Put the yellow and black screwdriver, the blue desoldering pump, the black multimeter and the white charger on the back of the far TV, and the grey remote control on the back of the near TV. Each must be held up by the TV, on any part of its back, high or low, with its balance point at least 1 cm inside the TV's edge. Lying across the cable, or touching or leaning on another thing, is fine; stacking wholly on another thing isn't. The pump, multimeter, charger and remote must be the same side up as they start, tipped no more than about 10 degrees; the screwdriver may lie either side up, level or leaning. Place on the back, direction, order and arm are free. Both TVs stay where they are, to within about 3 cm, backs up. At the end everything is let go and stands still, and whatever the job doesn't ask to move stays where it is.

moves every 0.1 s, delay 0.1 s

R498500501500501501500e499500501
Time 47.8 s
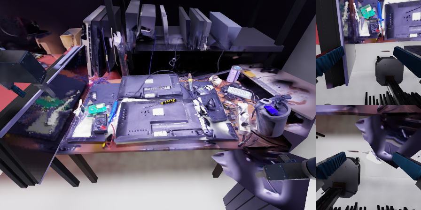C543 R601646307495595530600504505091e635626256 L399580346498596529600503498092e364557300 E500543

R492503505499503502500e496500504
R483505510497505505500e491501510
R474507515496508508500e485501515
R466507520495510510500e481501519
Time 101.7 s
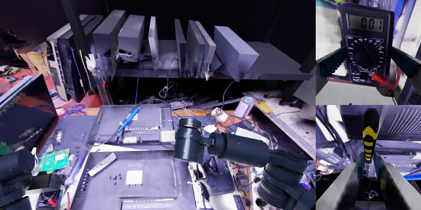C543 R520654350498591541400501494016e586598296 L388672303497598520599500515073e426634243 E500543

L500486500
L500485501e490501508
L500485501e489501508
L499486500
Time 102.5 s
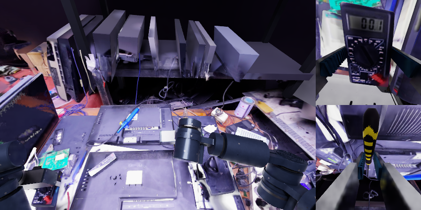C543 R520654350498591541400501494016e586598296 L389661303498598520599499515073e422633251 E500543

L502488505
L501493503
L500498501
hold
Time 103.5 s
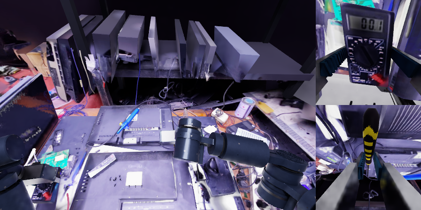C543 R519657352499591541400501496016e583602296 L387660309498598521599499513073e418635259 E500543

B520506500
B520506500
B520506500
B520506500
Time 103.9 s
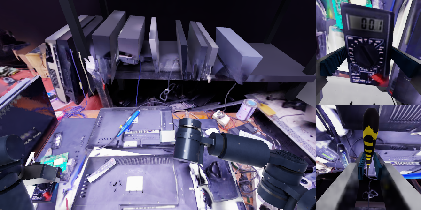C543 R520656352499591541400501495016e586600298 L389659308498598521599499514073e421634258 E500543

B521506500
B521506500
B521506500
B521507500
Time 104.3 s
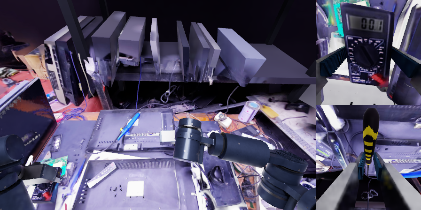C543 R515657351499591541400501495016e580602296 L384661308498598521599499514073e415635258 E500543

B520507500
B520507500
B520506500
B520506501
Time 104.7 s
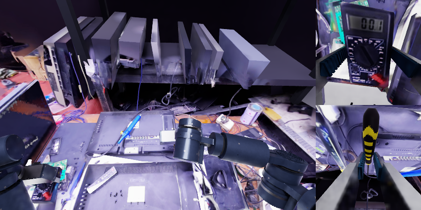C543 R522653352499591541400501495016e588598297 L391656308498598521599499514073e423631258 E500543

B520506500
B520506500
B520506500
B521506500
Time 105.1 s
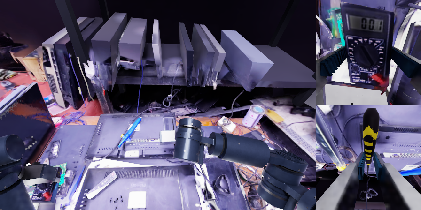C542 R521655353498591541400501494016e587599299 L391658308497598521599499515073e422632258 E500543

B521506500
B521506501
B520506500
B520506500
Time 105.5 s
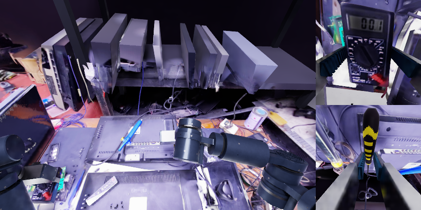C543 R521658351499591541400501494016e587602296 L390661307498598521599499514073e422636257 E500543

B520506501
B520506501
B520506500
B520506500
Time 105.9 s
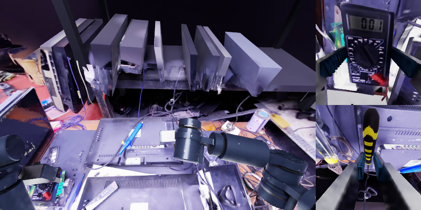C543 R520654351499591541400501495016e586599296 L389657307498598521599499514073e421632257 E500543

B520507501
B521507501
B521507500
B516505500
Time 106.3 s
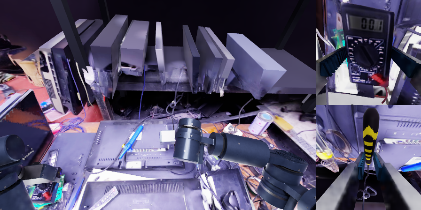C543 R520655352499591541400501495016e585600297 L389658308498598521599499514073e420633258 E500543

B511503500
B506502500
hold
hold
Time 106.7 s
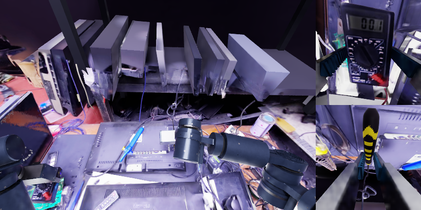C543 R523654355499591541400501495016e588599300 L392657311498598521599499514073e423632261 E500543

hold
R501506500
R501512501
R500514501
R500514500e495512491
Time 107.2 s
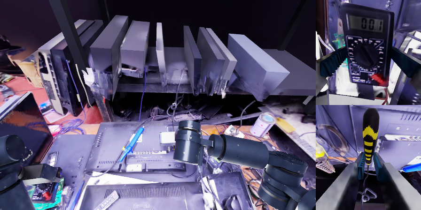C543 R523657355498591541400501494016e589600299 L392657311498598521599499514073e423632261 E500543

R500514500e495513490
R500514500
R500514500
R500510500
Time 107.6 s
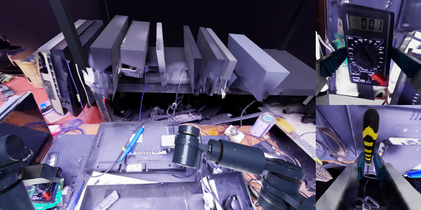C543 R523663355499591541400501495016e588604297 L392657311498598521599499514073e423632261 E500543

R500507500
R500507500
R500506500e496505495
R500504500e496505495
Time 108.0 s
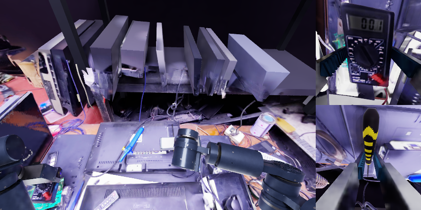C543 R523667355499591541400501495016e588606296 L392657311498598521599499514073e423632261 E500543

R499501500500500499518
R500500500500500499518
R500500500500500500507
hold
